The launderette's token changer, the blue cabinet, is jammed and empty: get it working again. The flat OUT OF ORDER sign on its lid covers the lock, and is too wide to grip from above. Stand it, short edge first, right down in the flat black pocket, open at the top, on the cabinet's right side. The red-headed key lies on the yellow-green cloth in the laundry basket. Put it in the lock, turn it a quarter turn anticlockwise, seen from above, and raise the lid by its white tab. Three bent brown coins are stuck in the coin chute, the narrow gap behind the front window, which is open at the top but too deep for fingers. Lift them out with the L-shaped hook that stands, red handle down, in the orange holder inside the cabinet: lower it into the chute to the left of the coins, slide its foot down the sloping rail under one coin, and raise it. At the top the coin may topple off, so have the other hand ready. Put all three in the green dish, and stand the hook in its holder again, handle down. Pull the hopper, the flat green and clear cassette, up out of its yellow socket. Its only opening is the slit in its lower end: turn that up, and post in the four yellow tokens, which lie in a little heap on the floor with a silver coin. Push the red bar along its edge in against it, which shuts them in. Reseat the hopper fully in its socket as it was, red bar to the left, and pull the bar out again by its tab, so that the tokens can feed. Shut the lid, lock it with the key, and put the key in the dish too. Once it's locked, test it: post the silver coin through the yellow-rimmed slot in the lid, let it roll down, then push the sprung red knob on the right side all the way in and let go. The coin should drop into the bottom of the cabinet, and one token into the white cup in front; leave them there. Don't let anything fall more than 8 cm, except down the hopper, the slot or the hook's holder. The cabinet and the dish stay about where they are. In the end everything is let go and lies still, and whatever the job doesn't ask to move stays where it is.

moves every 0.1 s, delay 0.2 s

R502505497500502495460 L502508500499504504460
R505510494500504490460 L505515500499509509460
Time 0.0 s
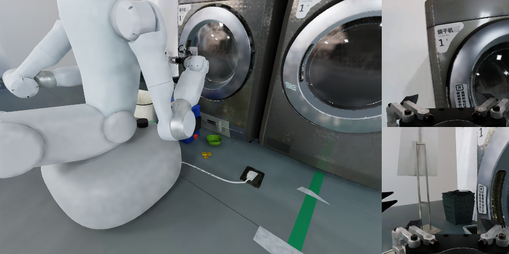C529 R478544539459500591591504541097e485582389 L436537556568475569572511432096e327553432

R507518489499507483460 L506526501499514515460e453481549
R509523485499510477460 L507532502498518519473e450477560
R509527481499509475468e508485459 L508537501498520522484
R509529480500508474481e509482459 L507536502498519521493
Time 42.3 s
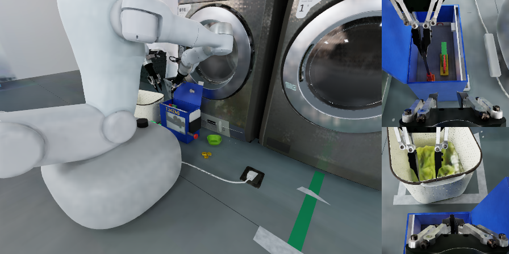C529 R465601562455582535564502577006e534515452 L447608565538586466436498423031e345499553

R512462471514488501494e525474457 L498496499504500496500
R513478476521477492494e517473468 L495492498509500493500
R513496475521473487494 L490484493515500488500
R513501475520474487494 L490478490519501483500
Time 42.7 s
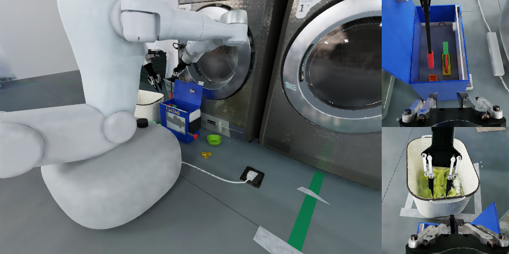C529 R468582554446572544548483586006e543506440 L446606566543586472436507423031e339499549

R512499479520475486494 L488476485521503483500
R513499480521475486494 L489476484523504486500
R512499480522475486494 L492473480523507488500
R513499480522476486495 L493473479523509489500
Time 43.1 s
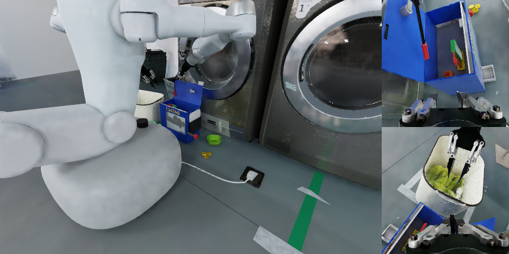C529 R472582545443569545506449586006e546501431 L441598565560580499440545434031e319498535

R511498480522477486495e506505473 L498476476522511489500
R512498481522477485495e505508472 L502480473520513490500
R511497482522477486495 L509484471518516490500e491491485
R511495483523478486495 L512487472517518489500e497490495
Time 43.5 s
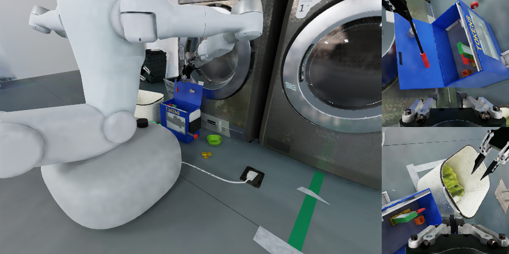C529 R478583537442567547465428559006e549501421 L440587558573567514441572465031e307498521

R511496482524478485495 L515490473516519488500
R511496481524478485495 L515492476514519487500
R512496482524479485495 L516496476512519485500
R512496482524479486495 L515497478511518483500
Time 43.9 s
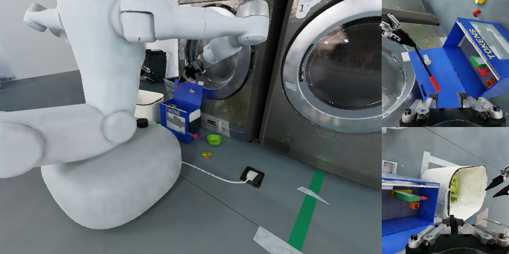C529 R482582530440563549435426514006e550504411 L447581546587549506451587501031e307496521

R511496483524480485495 L514498478508516482500
R513497483524481484495e500493480 L514498480507514480500
R511497482525480484495e499493481 L512499483505510480500
R511498481525480484495 L509502485502507481500
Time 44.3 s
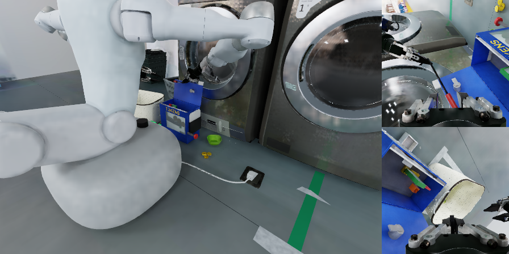C529 R487581523437558552423446467006e550504402 L455576536597521489482596523031e316499531

R511498482524481484495 L505503490501504488500
R512498482525481484495 L503505494500502494500
R508498490525482484495 L501501499500501496500
R505501496523485485495 L500503499
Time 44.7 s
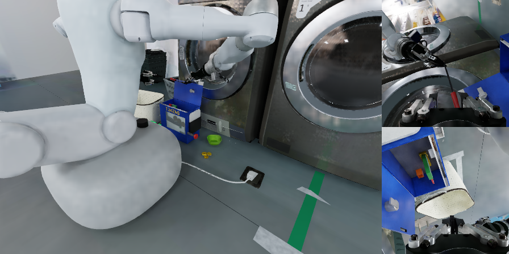C529 R491580516434553554431485430006e550503395 L458575532598501482503596526031e326504542

R501500499518488488495 L499502501e496502497
R501500500514491490495 Le496502497
R501499501511493493495
R501499500508495496495
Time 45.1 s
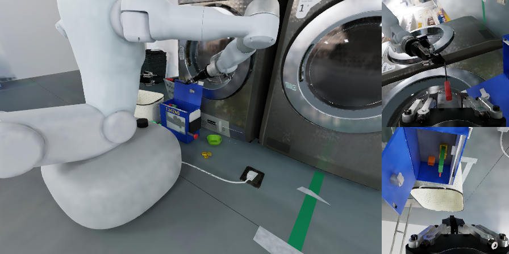C529 R493580516433550556446519418006e549504393 L459576531598500481505596526031e328506543

R502500501504498498495
hold
hold
hold
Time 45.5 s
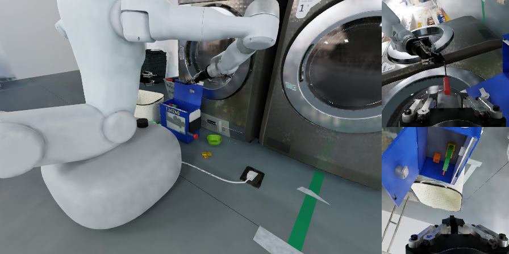C529 R493580516433548556450526417006e549504393 L458576531598500482505596526031e327506542

hold
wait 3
L508500498
L517500496
L527499493
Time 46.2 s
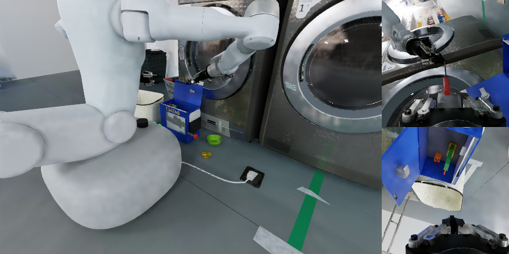C529 R493580516433548556450526417006e549504393 L459576532598501482504596526031e328506543

L530499492
L525498493
L518498495500501500500
L509499498
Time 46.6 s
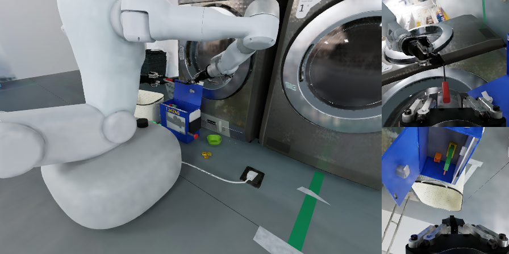C529 R493580516433548556450526417006e549504393 L469576529598501482504596526031e333509546

L504498499
hold
hold
hold
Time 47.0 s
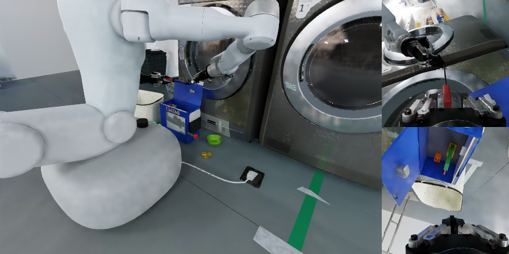C529 R493580516433548556450526417006e549504393 L471576528598501481504596526031e335510547

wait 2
L500500500500500500469
L500500500500500500469
L500500500500500500481
L500500500500500500489
L500500500500500500489
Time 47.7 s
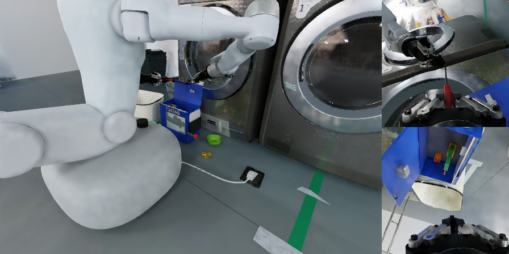C529 R493580516433548556450526417006e549504393 L472576528598501481504596526012e335510547

L500500500500500500489
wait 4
R500500500500500500522
R500500500500500500522
R500500500500500500518
R500500500500500500506
hold
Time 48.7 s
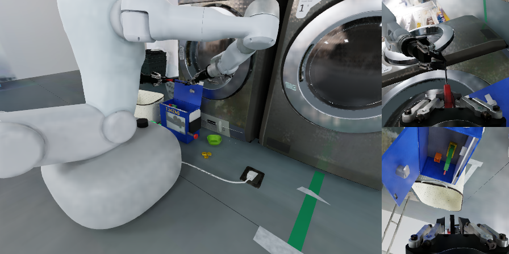C529 R493580516433548556450526417026e549504393 L472576528598501481504596526012e335510547

hold
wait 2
R506495494
R512491489
R517498484495504504500
